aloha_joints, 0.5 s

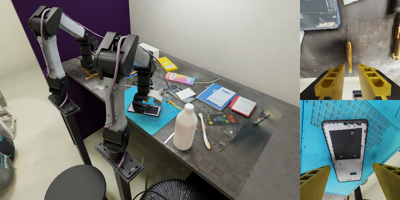R joints 24 99 60 -52 0 85, 256 -112 30, -3 -1 -100, -87 -50 3, 94. L joints 25 96 55 -51 0 24, 238 342 27, -4 -1 -100, 2 -100 1, 28. Camera -199 -588 621, 56 53 -64, 69 -72 1
[0.438, 1.679, 0.964, -0.891, -0.002, 0.420, 0.30, 0.427, 1.735, 1.042, -0.913, -0.002, 1.478, 1.00]

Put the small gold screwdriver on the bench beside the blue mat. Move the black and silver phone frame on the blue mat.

[0.436, 1.702, 0.922, -0.800, -0.002, 0.427, 0.29, 0.427, 1.763, 1.014, -0.829, -0.002, 1.480, 1.00]
